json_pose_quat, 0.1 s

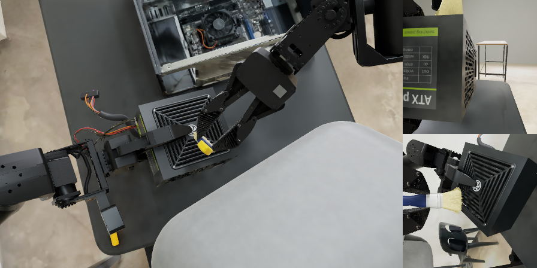R 241 4 323, -37 75 -55, -84 -52 -14, 20. L 284 30 186, 7 -96 -28, -1 28 -96, 89. Camera 154 41 883, 18 -5 -98, -29 -96 0
{"right": {"position": [0.241, 0.004, 0.323], "rotation": [0.282, -0.786, 0.399, 0.379], "gripper": 0.020}, "left": {"position": [0.284, 0.030, 0.186], "rotation": [0.024, -0.026, 0.799, -0.600], "gripper": 0.089}}

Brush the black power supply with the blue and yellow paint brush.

{"right": {"position": [0.225, 0.061, 0.325], "rotation": [0.279, -0.790, 0.392, 0.381], "gripper": 0.000}, "left": {"gripper": 0.048}}
